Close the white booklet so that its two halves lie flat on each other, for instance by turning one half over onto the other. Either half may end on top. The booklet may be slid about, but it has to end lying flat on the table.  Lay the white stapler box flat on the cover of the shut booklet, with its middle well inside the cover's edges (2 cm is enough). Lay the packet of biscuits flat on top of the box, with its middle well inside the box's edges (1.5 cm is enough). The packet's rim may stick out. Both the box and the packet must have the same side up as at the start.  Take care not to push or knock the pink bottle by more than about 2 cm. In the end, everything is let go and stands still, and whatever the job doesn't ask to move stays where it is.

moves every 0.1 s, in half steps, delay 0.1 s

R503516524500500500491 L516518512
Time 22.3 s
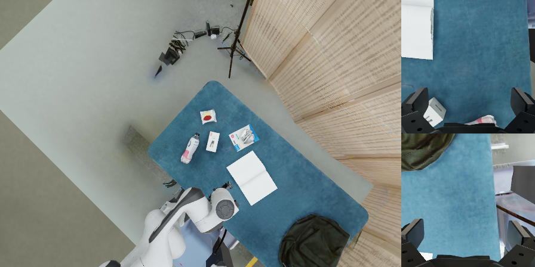C583 R591775106499600499422498437085e499688034 L517772206500600502421501438085e423688133

R506530548500502500491 L530534524499502499500
R510542564500502500485 L541546533496502498500
R510538561500502500492 L540542531
R510532556500504500486 L538534530497502497500
R507534558500504500492 L538538527
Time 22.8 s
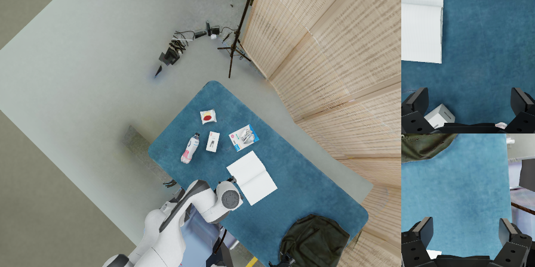C583 R593783118499600499421498438066e509684042 L525781213501600501421501439085e433683142

R509536560500502500485 L537540528496502498500
R507538558500502500491 L540540529
R509536557500502500485 L540538529496502498500
R509536560500502500491 L540538529
R510536558501502501485 L538540530497502497500
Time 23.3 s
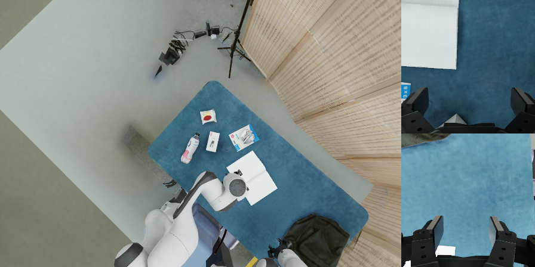C583 R595793133499600499420498440045e521681054 L534791220502600498420500441085e447681153

R509536560500502500492 L540540529497502497500
R509536557501504499486 L538540527496502498500
R507536558501502499492 L538538530496502498500
R510536556500502500485 L540538531497502497500
R512536557500502500491 L538540530497502497500
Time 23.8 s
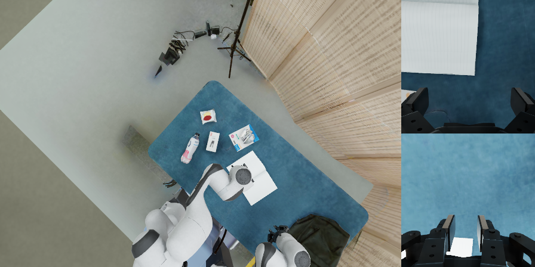C583 R597802148499600500419499441023e533681067 L544802227503600496419500442085e461682164

R512536560499502499485 L538542527496502498500
R509536557499502499492 L538542527
R508538556500502500487 L537544528497502497500
R509540554500504500493 L534546526
R511546550500504500495 L532548523496502498500
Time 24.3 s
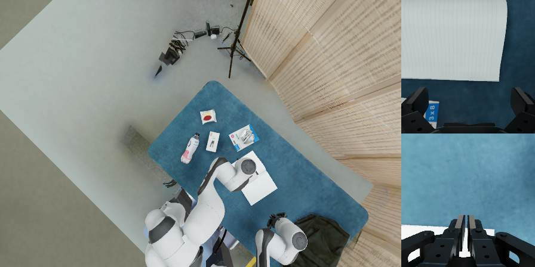C583 R599812163499600500418499443003e545686079 L553813234505600493418500443085e474686174

R509548551 L530548524
R509552546 L529550522497502497500
R508554541499502499500 L526554519497502497500
R507552531 L519552512497502497500
R505546523 L515544511
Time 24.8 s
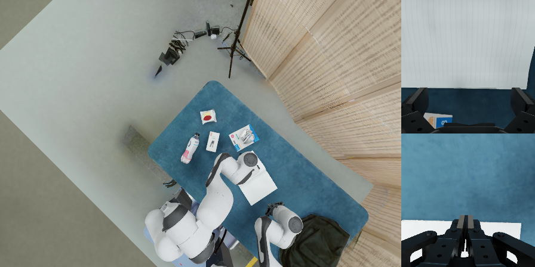C583 R601825174499600500417499445002e554693091 L559827239506599491417500445085e485693182

R505536514501502499499 L510534507497502497500
R504520507 L507518505
R501518504 L504516504
R500520503 L504516502
R501524504 L504520499
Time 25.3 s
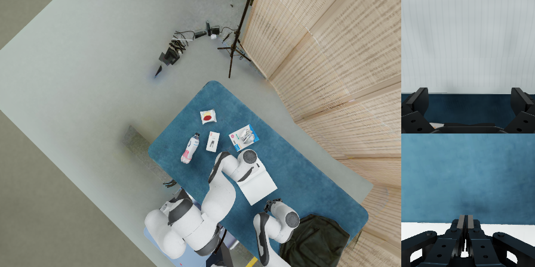C583 R601833177499600500416500445002e558698096 L561834241507599489416500446085e489697187

R503520503 L504518502
R503514503 L504514502
R501514501 L503514503
R501518501 L503516503499502499500
R503516503499502499499 L504514502
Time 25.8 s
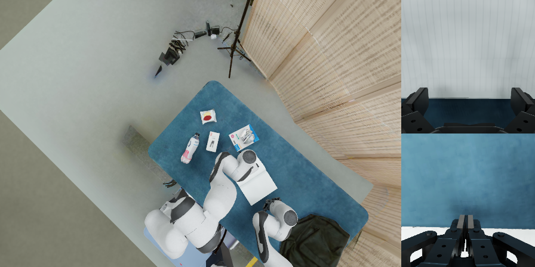C583 R601837177499600500416500445002e559700098 L561837241507599489416500446085e491699188

R503508503 L504506502
hold
hold
hold
hold
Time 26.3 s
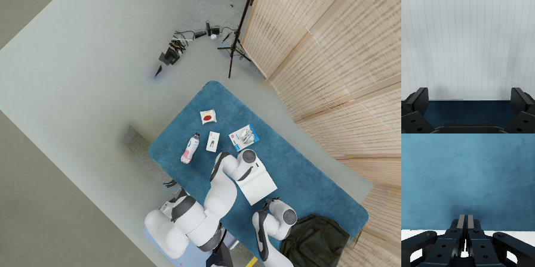C583 R602839178500600500416500446002e560701099 L561839241507599489416500446085e491700189

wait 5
R499504501 L502508496
R497506503 L503514494
R498508504 L505518493
R500508503500498500499 L504516496500498500500
R500508503 L504512496
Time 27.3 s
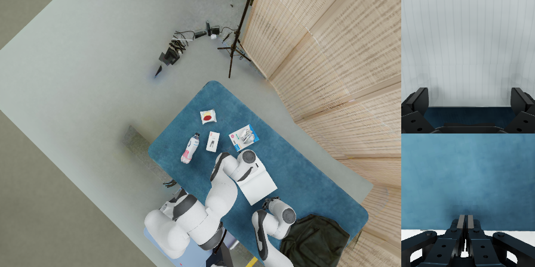C583 R601840178500600499416499446002e560701100 L562842240507599488416500446085e493701190

R500508503 L503514497
R500506503 L503516497
R500506500 L501516499
R500506500 L503512500
R499508501 L501508501
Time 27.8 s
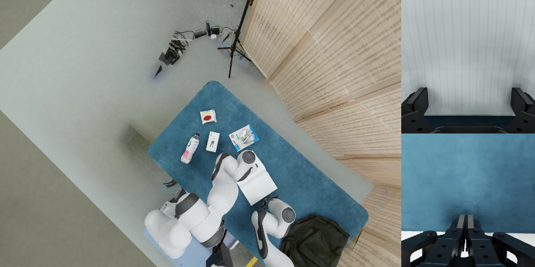C583 R601842178500600499416499445002e561702101 L562845239507599488416500446085e494703191

R500510503 L500508500
R501510501 L500510500
R501510501 L500506500
R500508500
R499510501
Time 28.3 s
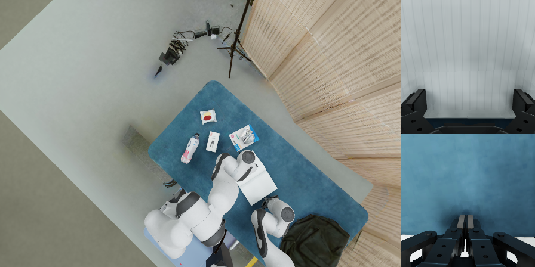C583 R601844178500600499416499445002e561704102 L562847239507599488416500446085e495704191

R501510501
R501514501
R501516501
R500500500 L500500500
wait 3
R498500504 L500504500
R495500510 L500510500
R492500512 L500510500
R492500512 L500510500
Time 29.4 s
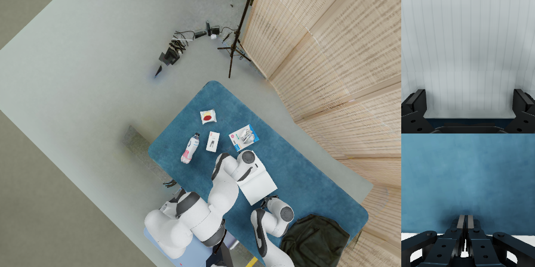C583 R601844179500600499416500445002e561704102 L562847239507599488416500446085e495704192

R494496511 L500508500
R492494512 L500508500
R492486512 L500508497
R493478510 L500508497
R491468511 L500506494
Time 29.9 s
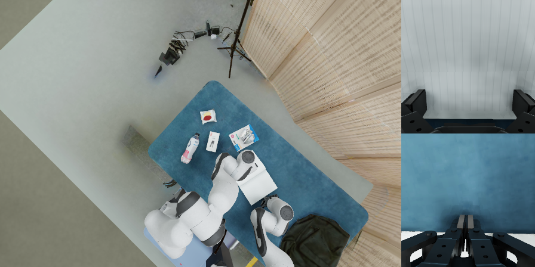C583 R600843180500600499416499445002e561704102 L562847240508599489416500446085e495704192

R490466512 L500506494
R488466514 L500506494
R487466515 L500506494
R484464518 L500506494
R482464519 L500506494
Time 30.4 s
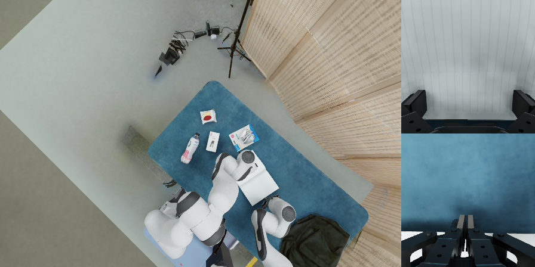C583 R600836181501600499416500446002e558700100 L563847240508599489416500446085e495704192

R493484504510498507499 L500506494
R506502486519498512499 L500504494
R508528485529500520499 L500504494
R502536490530500521499 L500504494
R488530514533498521499 L500504494
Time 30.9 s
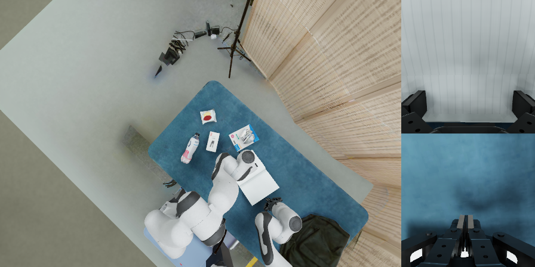C583 R601835180491599513416500445002e562699094 L563848240508599489416500446085e495704192

R485522519533498521499 L500504494
R484496521534500523499 L500504494
R485474522534500523499 L500504494
R480450529530500518499 L500504494
R474442534526498517499 L500504494
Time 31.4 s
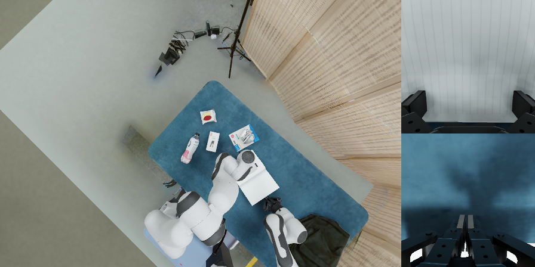C583 R598835185473587541416500445002e575703086 L563848240508599489416500446085e495704192

R468440543515498511499 L500504494
R470446544508500506499 L500504494
R473454538 L500504494
R469458540 L500504494
R468462543 L500504494
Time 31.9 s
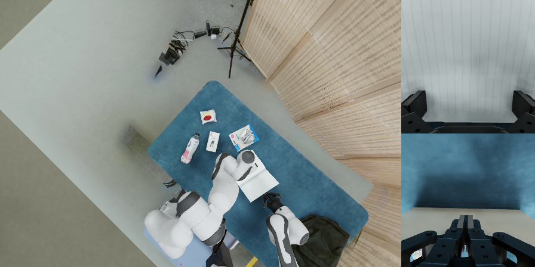C583 R591823194468581549416500445002e574701082 L563848240508599489416500446085e495704192

R470464544 L499504496
R468474548 L499504496
R468484551 L499504496
R467490552 L499504496
R467498555 L499504496
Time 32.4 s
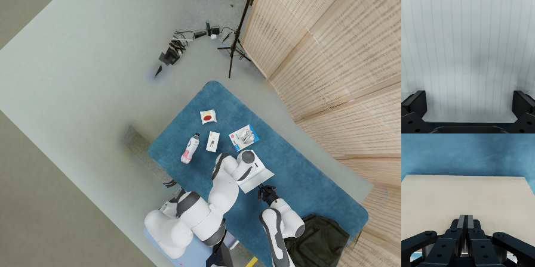C583 R582815208468581549416500445002e569700088 L563848240508599489416500446085e495704192

R468508554 L499504496
R469512553 L499504496
R469518553 L499500496
R469524553 L499494496
R480520537 L499494496
